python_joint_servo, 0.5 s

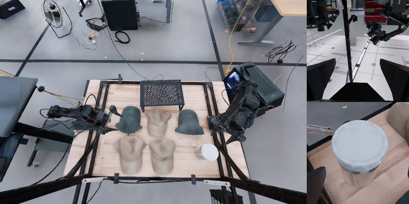R joints 56 21 38 -57 1 1, -141 -359 209, -61 44 -66, 58 81 0, 80. L joints -7 1 1 1 9 0, -58 226 213, -27 -96 2, 96 -27 2, 80. Camera -257 18 927, 43 1 -90, 1 -100 0
right.servo_j([0.974, 0.374, 0.657, -0.999, 0.015, 0.011])
right.gripper.move(0.080)
left.servo_j([-0.127, 0.011, 0.013, 0.019, 0.154, -0.006])
left.gripper.move(0.080)

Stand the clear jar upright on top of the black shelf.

right.servo_j([1.014, 0.388, 0.621, -0.963, 0.040, 0.035])
